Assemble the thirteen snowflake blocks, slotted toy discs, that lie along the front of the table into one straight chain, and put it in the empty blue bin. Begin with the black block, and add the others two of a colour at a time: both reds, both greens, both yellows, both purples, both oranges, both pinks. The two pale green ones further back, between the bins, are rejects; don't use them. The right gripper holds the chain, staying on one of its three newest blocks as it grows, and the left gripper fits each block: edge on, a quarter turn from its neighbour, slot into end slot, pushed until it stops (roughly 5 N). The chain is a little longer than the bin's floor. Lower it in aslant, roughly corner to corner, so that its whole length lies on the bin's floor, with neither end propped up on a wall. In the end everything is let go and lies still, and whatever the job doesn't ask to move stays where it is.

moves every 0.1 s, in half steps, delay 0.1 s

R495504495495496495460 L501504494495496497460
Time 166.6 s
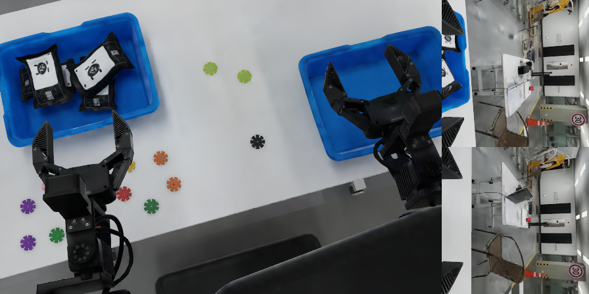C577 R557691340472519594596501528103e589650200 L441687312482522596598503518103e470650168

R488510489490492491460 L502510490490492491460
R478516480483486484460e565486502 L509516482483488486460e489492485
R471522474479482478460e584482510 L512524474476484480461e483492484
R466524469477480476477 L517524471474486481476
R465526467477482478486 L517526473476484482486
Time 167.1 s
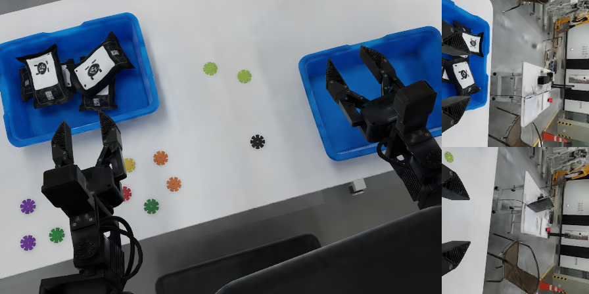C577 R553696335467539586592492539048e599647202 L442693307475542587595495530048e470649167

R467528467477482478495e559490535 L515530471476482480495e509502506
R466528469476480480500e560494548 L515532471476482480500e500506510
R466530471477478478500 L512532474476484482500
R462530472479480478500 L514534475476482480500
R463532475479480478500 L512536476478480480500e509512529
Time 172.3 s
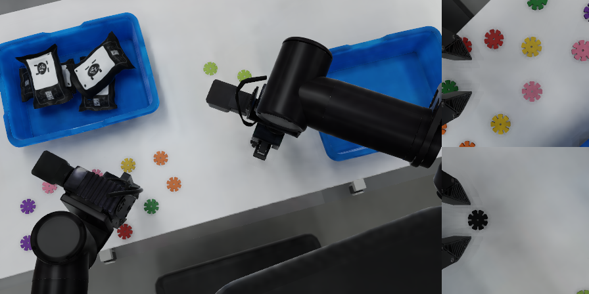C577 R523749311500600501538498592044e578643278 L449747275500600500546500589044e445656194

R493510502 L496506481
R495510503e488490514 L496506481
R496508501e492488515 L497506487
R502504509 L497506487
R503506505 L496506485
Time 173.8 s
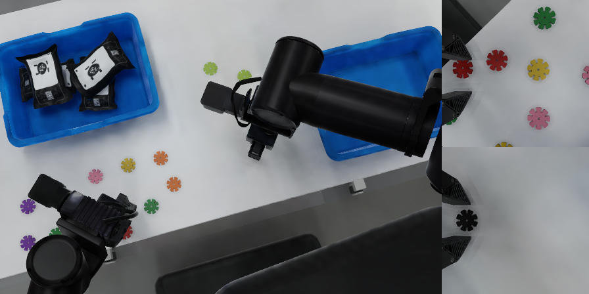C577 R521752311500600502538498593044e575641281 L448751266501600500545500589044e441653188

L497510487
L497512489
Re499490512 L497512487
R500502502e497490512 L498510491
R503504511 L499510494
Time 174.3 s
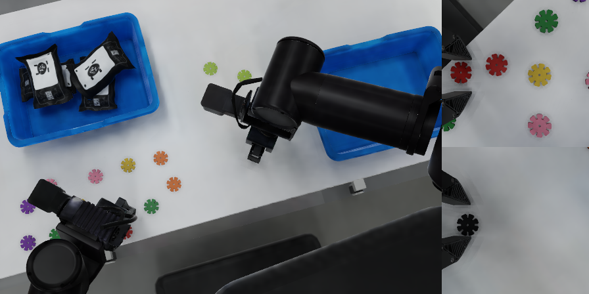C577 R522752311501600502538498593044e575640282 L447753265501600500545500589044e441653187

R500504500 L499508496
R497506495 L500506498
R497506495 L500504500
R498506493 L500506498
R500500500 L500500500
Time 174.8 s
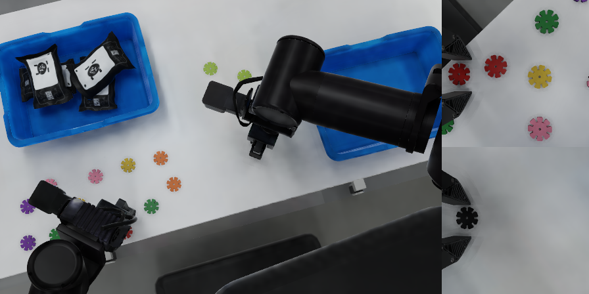C577 R522753312501600502538498592044e575640282 L447754265501600500545500589044e441653187

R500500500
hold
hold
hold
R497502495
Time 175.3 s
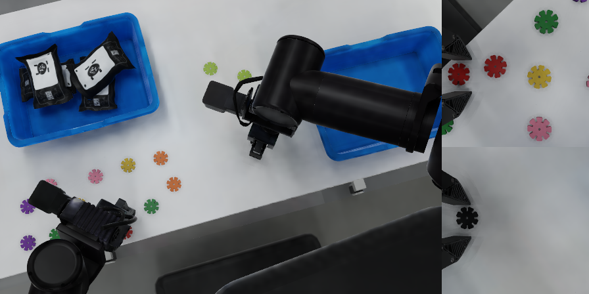C577 R522753312500600501538499593044e575640283 L447754264501600500545500589044e441653187

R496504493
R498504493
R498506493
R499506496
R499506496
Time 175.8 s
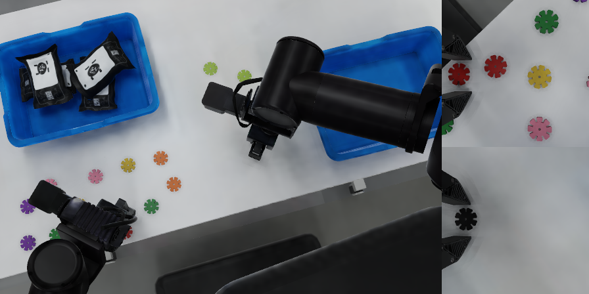C577 R522754312500600502538498592044e575640283 L447754264501600499545500589044e441653187

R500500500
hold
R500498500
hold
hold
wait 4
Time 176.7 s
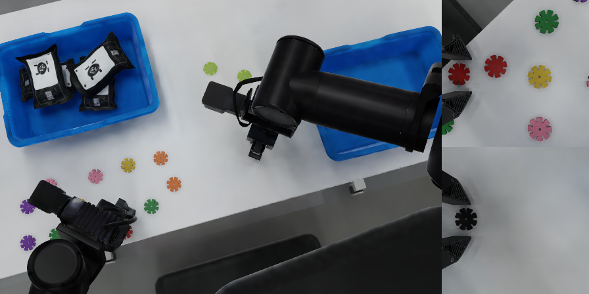C577 R522753312500600501538499592044e575640283 L447754264501600499545500589044e441653187

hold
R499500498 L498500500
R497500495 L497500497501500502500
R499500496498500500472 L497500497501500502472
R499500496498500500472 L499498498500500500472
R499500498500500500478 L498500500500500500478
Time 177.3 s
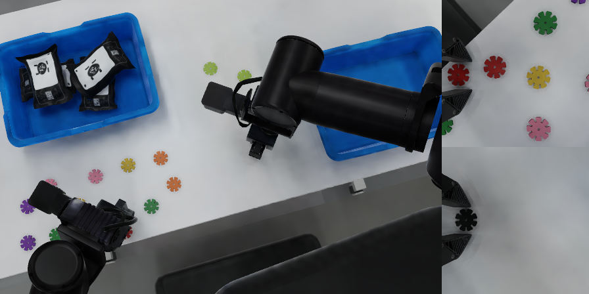C577 R521753312500600501538499593031e575640283 L446753264500600500545500589031e441653187

R499502496500500500486 L499498498500500500486
R499502496500500500486 L497496497500500500486
R501502496498500500486 L499498498500500500486
R497482495 L498478501
R495462495 L499456506
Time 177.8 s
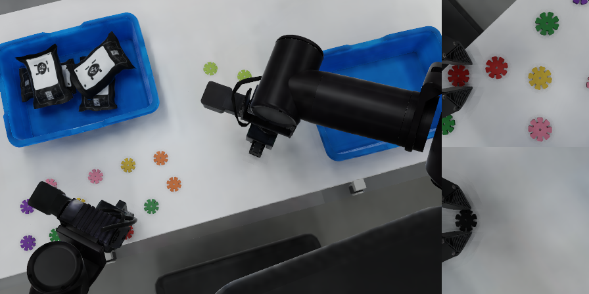C577 R521751310501600500538499593031e578639283 L447751264501600499545500589031e441652185

R483450502496504516490 L509436521510504500490
R475448500493508527490 L519426531517508498490
R477454501492510531490 L528432538526510494490
R468456494490510533490e564486501 L528442546532512494490
R471462493490508531490e553488501 L531454543530514495490
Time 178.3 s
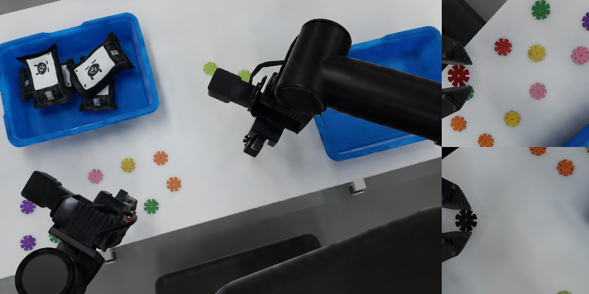C577 R515741308480598493542515590031e587638283 L453736273505598517550482585031e440651181

R474464498493508527490 L534460545528512494490
R480476497493506519490 L525472533519508496490
R480478497493506519490 L529476534519508496490
R474474496492506523490 L538474546526512496490
R481480495493506519490 L534478539521510497490
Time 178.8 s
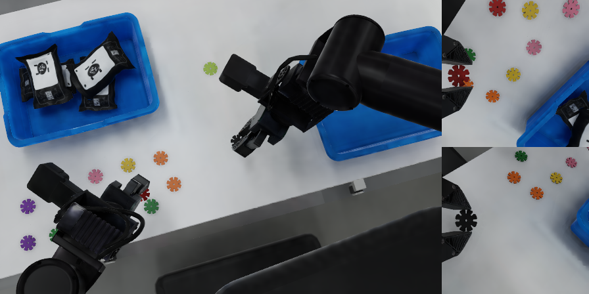C577 R508734306459591488542530586031e596637281 L461728285511592538556462574031e440649178

R482482498495506521490 L536482540522508495490
R478478497492508525490 L542478549526510494490
R488484497493506519490 L538482540520508495490
R490486500497504514490 L537486544522508495490
R492488500497504514490 L543484554526510494490
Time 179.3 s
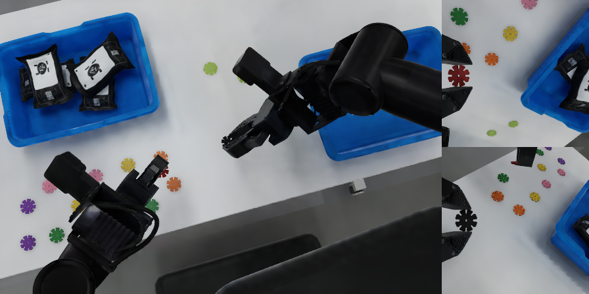C577 R504730304444582486540541582031e602637278 L470723296519582555559446560031e441650179

R494490501497504512490 L536488540519508496490
L537490542521508497490
R501498504 L545490550530510495490
R499496506 L535494535520508495490
R499496506 L532496530520508495490
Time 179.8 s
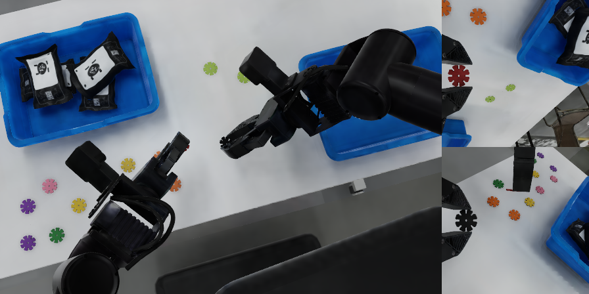C577 R503729304440579485539545581031e603637277 L481721306527568568561433542031e443652182

R499498504 L534492537526510494490
L533498525517508496490
L526500521517506496490
L526498521522508495490
L523504514517508496490
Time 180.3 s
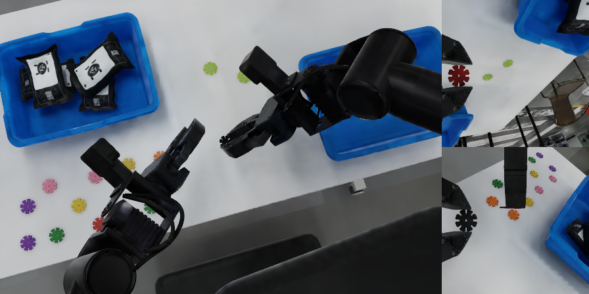C577 R503729304440579486539544581031e603637277 L488720312536552578560424523031e446654185

L516500512513504499490
L512500509508502500490
L514502503
L514502501
L514500501502500499490
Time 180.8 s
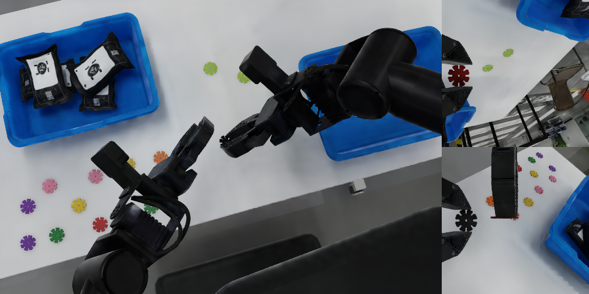C577 R503729304440579486539544581031e603637277 L492721313538547580560422517031e447655186

L516502502
L510502502
L505498503
L499496504
hold
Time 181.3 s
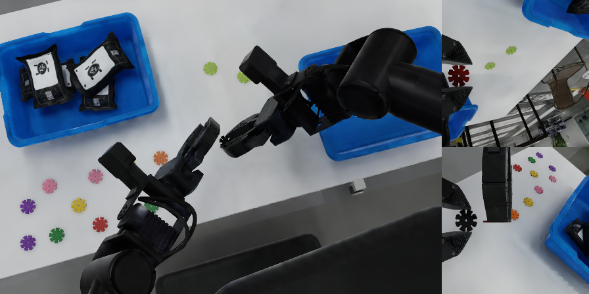C577 R503729304440579486539544581031e603637277 L494722314539546580560421517031e449655186

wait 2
L501504496502502500490
L500508490
L503512486
L505512487
L509510488
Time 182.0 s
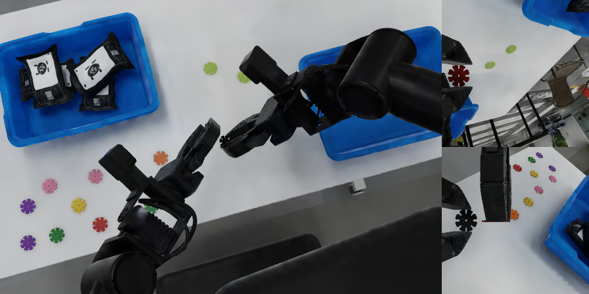C577 R503729304440579486539544581031e603637277 L494722312539545580560421515031e449655186

L511508488
L511508490
L509508490
L506506491
L508506492
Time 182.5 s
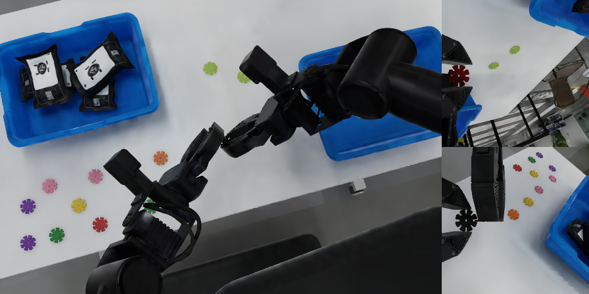C577 R503729304440579486539544581031e604637277 L496723311539545580560422515031e450655185

L508508492e494498501
L506508491e491498502
L506508491
L509510488
L509510490
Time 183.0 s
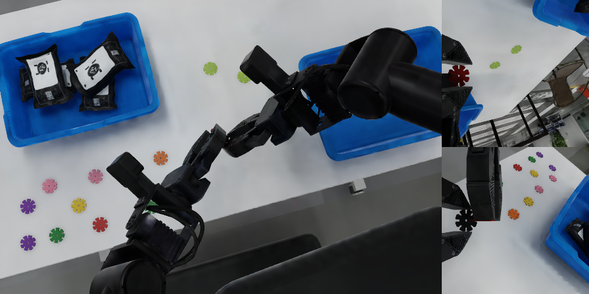C577 R503729304440579486539544581031e604637277 L497724310538545581560422515031e449655185

L509508490
L508506492
L508504492
L508504492
L508504494
L506504493
L505504495
L505502495
L505502497
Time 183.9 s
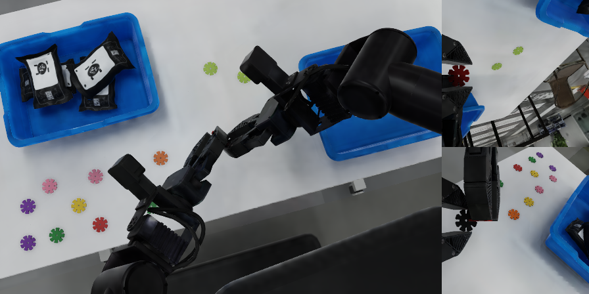C577 R503729304440579486539545581031e604637277 L497725310539545581560421515031e449655185

L503502497
hold
hold
R500498502500500500514 L500498502
R500498502500500500514 L497496503
R507486504500500500511 L495496505
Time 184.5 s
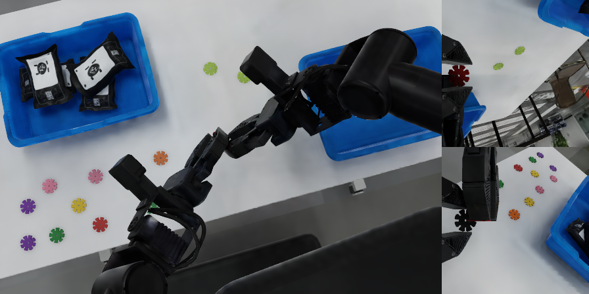C577 R503728304440579485539545581040e605637276 L499725309540546580560421515031e450655185

R517478504 L487494509
R523474506511508498500 L481496510491492502490
R520474503519516496500 L476498513477484503490
R512482484523514497473 L474494514470480503490
R506492477526512496473 L472488520471480501490
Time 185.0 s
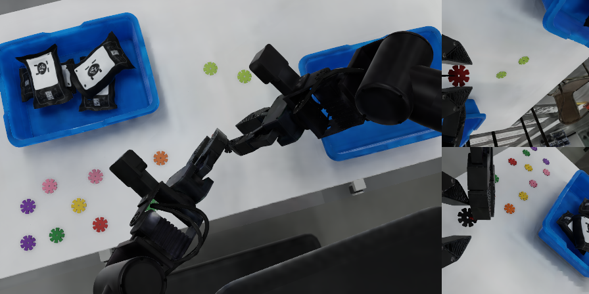C577 R506722306441580501547533582037e611636273 L497727309533559574559426532031e451655186

R502498474526508496479 L471490520473480502490
R496498472527504498493 L471490520473478502490
R495498476529500499500 L476492515471478501490e506508532
R495502470529496499500 L476492515471478501490e503508540
R494504474531494499500 L475494517472480504490
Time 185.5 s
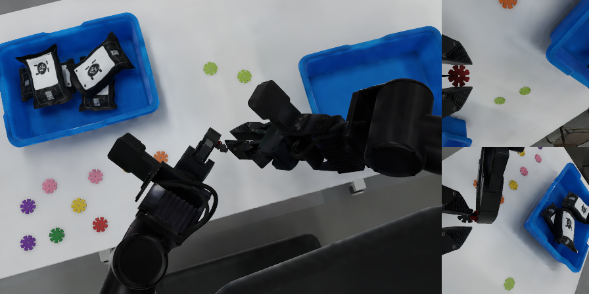C577 R504719304441576529550505586017e617638264 L492729308520581555551444565031e456657192

R494506472531490501500 L475494517473480502490
R494510476528486503500 L485494513473480502490
R494512482526486502500 L485496509475480502490e505504547
R497514485516490502500e503508480 L493494511484484500490e489502538
R497516485516490502500e502508482 L491496510487488503490
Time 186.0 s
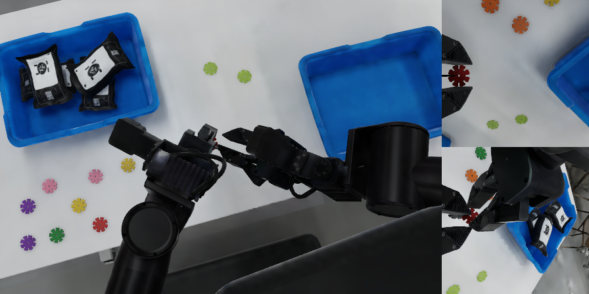C577 R501719303435564541541485590017e618639260 L492729307513592537541461582031e459659201

R494514492519486505500 L490498506483486502490
R495518488516486504500 L498496508484488500490e496500540
R502518490514490501500 L495494511487488501490e484498541
R502512490514490503500 L485494511489490503490
R504512491506492501500 L485494511493494502490
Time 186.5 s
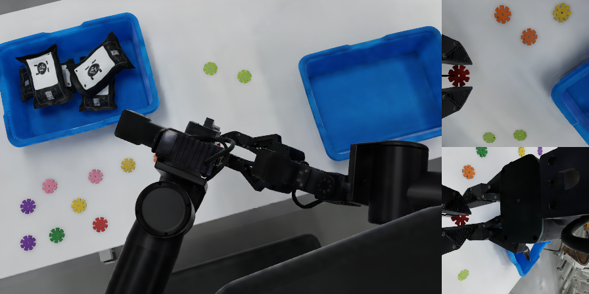C577 R499719302428554543534473590017e618640258 L493730306510596525535473590031e458659207

R506514491 L488494514
R505510495 L489496512
R505508495 L490496508
R505508495 L490496508
R505508495 L488496507
R505506497 L490496506
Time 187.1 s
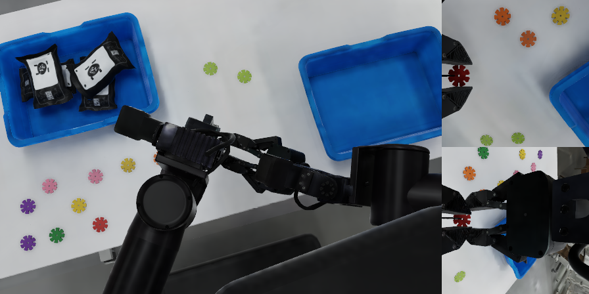C577 R499720301427554542533474591017e618640258 L492730307509597524534474590031e459659209

R504504499 L493498504
L495498503
hold
hold
hold
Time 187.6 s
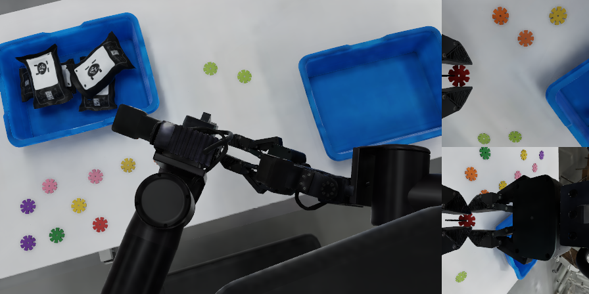C577 R500721301428555542533473591017e617641258 L491729307509596525534474590031e458658209

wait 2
R489508503500504500500
R479514509502508500500
R477516511
R485520509 Le470496511
R494516509 Le464494514
R495508505 L497500503
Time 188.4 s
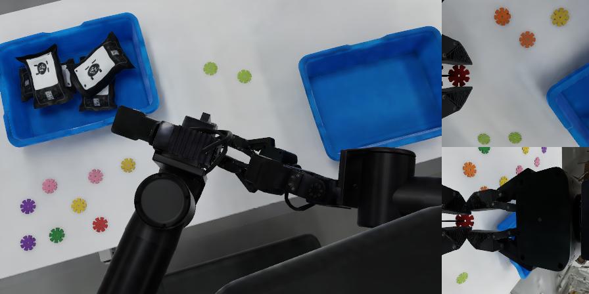C577 R497726303429555545536473589017e614643257 L491729307509597525534474590031e456658210

R497502503500500500484
R496498501500500500484 L505502497
R498498501502500500490 L501502496
R496496499
R496496501
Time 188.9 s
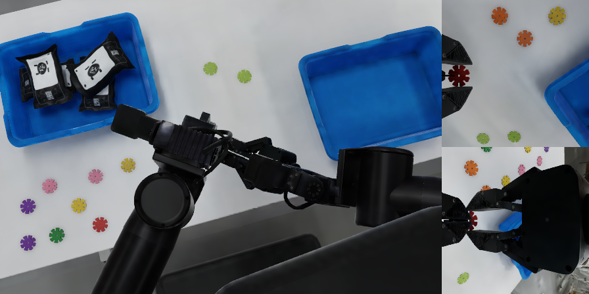C577 R497726304430555545535472589001e613644258 L491729307509596525534474590031e454658211

R496496501
R496496499 L502500499500500500514
R498498500 L502500499500500500514
L502500499500500500511
R502502500 L498500501500498500505
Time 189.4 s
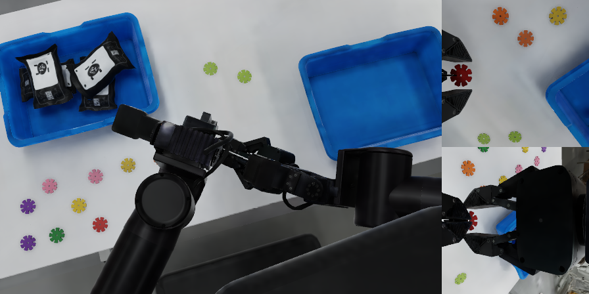C577 R496725304429554545536472589001e613644258 L491729307509596525534474590042e454658211

R502502500
R504502501
hold
L483494496498502500500
L465488490
R500502500493500502499 L441490479495506505500e438486493
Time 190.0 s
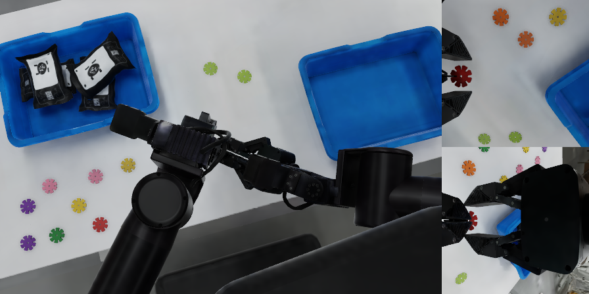C577 R496726303429555545536473590001e613644258 L488728306510597523535475590043e449657210

R502502500489500503499 L432498465492510506500e428482491
R503500505491500504499 L433498471494510507500
R502498507484500506499 L438500468494508507500
R502500507477500509499 L437504462495508505500
R503498513482500506499 L443508463495506505500
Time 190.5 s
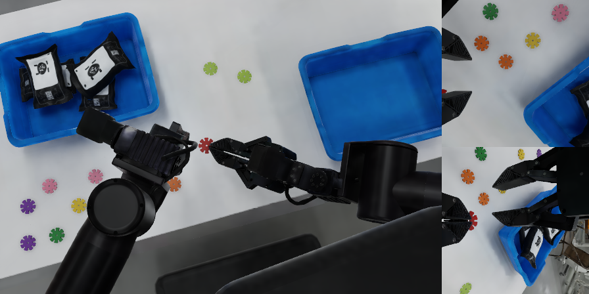C577 R496726303426557536536488592002e613643258 L475728298508598518542481589043e438654207

R503498511482500506499 L439510463495506505500
R502498509477500509499 L443510457493506502500
R505498512482500508499 L442512461493504504500
R505498512482500508499 L444514462495506505500
R504498509477500509499 L443516457495508505500e449468481
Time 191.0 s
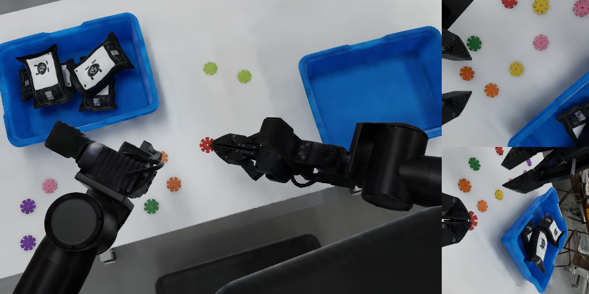C577 R497726303422557525535508593002e614642260 L462730290506599513547486587043e428649201

R503498511482500508499 L442516459495506505500e452468484
R501496513482500508499 L444518460495506505500
R502498509477500509499 L444520458493508504500
R502498511482500506499 L446522458493506504500
R502500511482500506499 L444524460493506504500
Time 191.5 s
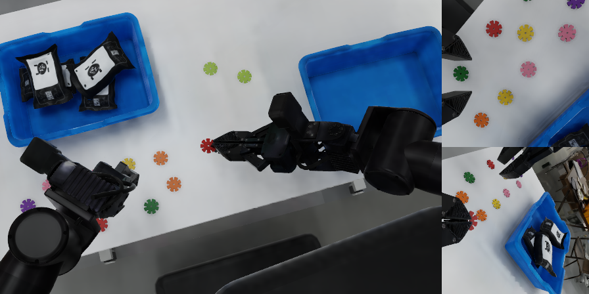C577 R498727304418555512533529590002e613642262 L448735279504600507553492585043e419642197

R500498508477500509499 L445530456493508504500
R502498511480500507499 L446528460493506504500
R502498511482500506499 L457532467493504504500
R500498508484500506499 L463534473495504505500
R502498509486500505499e488508499 L471530476495506503500
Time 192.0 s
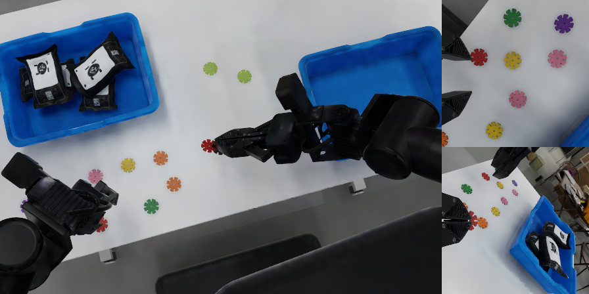C577 R498727304415552503531546584002e611642263 L439742272502600503557497582043e415639196

R500498508488500505499 L474524481495504503500
R499498506491502504499 L477518486
R501500502493502502499 L486518490
R500498502495500503499 L491516494
R499498504495500503499 L495516495
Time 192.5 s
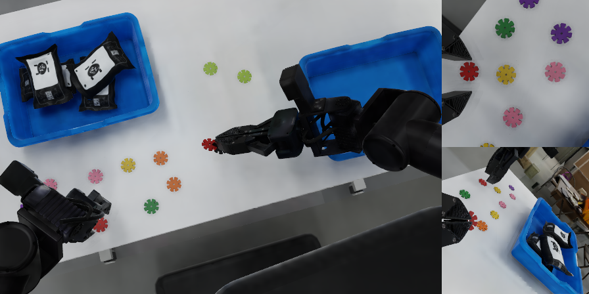C577 R499727305413550499529552580002e609643263 L434747268500600501558499582043e415639196

R499498504493500502499 L499514498
R499498506495500503499 L497516497
R499498506495500503499 L497516497
R497496505 L499510498
R499496506
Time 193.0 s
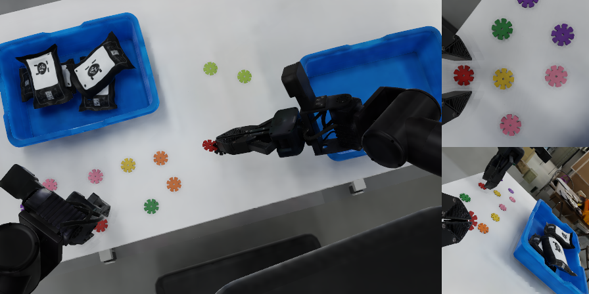C577 R499727305412548497528557577002e608644264 L433750268500600501558499582043e415639197

R497496503
R497496503
R499496504
R500498502
hold
hold
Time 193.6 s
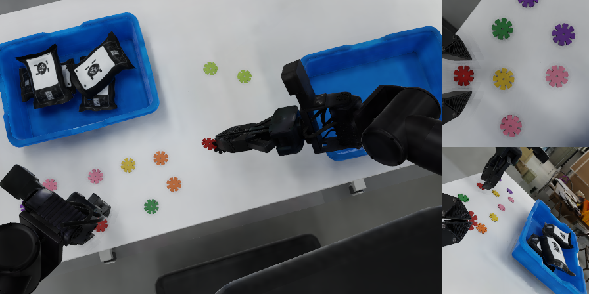C577 R498726305412548497528557577002e608644264 L433750268500600501558499581043e416640197

L500506502498502500500
L500514502
L499514504
L500512502
L500508502
L500504500
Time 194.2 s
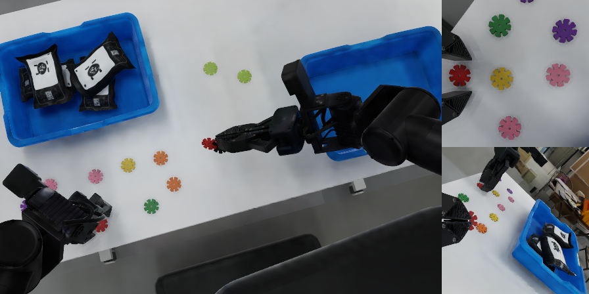C577 R498726305412548497528557577002e608644264 L433753268500600500559500581043e417641199

L500502500500500500472
L500500500500500500472
L500500500500500500479
L499498498500500500486
L499496498500500500486
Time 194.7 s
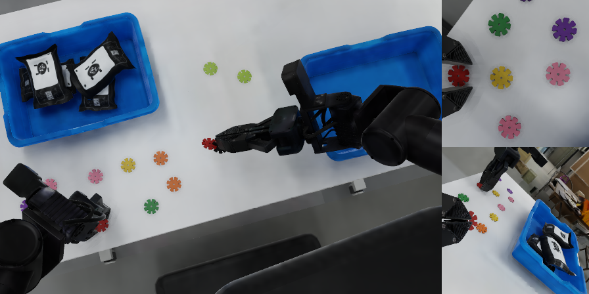C577 R498726305412548497528557577002e608644264 L434753268501600500559500581031e416640199

L499498498500500500486
L500478500
L503456505
L515440522512496495490
L526436535523492489490
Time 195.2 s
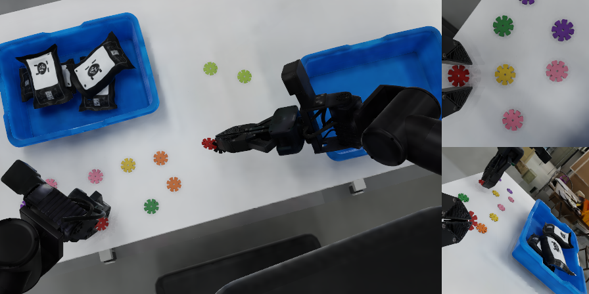C577 R498726305412548497528557577002e608644264 L436746271502600503558496581031e415639196

L536448538526492488490
L540460537526492486490
L533474526519494488490
L530480528519494490490
L540478541523492489490
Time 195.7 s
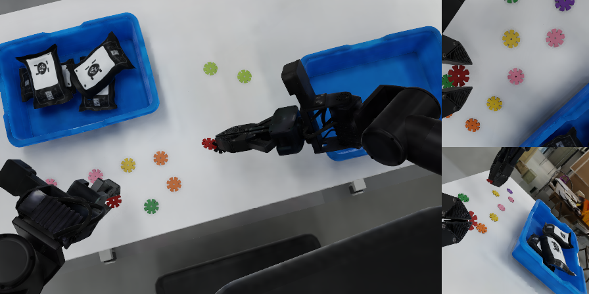C577 R498726305412548497528557577002e608644264 L444736281512596526551472581031e415637190

L544480538519492488490e525518481
L548484539519492488490e530524485
L553484546522492487490
L552486541522494487490
L551488543522492487490
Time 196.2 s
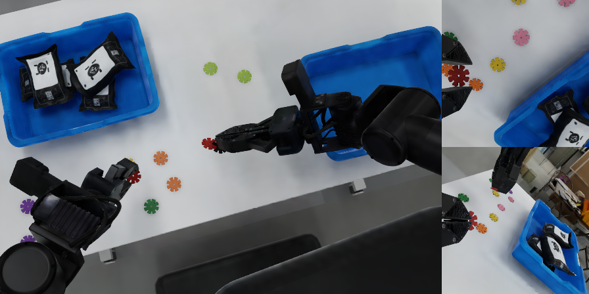C577 R498726305412548497528557577002e608644264 L457730295520586547541449575030e421642187

L556492542522492487490
L553496536520494486490
L553498536522492487490
L553498538524490487490
L549500526517492488490
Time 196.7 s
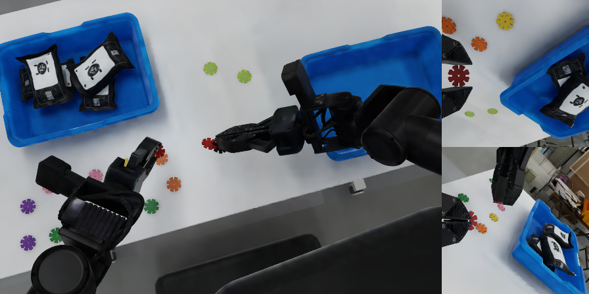C577 R498726305412548497528557577002e608644264 L469728305525572564531431566031e429647187

L541502518517494488490
L535500519519494488490
L533506510515494491490
L525504508510494492490e534514494
L514504501505496495490
